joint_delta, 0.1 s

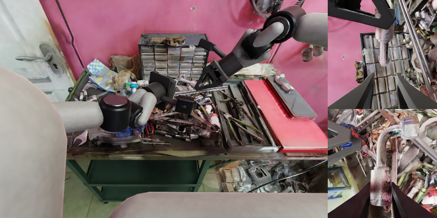R joints -72 51 -63 -100 78 51 -32, 484 -54 185, 3 67 -74, 76 -49 -42, 25. L joints -51 65 -76 -135 -31 28 5, 485 28 196, 78 -57 -25, -20 14 -97, 28. Torso joints 540. Base. Camera 65 61 505, 70 0 -71, 1 -100 0

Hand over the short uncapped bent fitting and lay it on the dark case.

R504535499500494491498475 L492555483464500491516500 B500500500
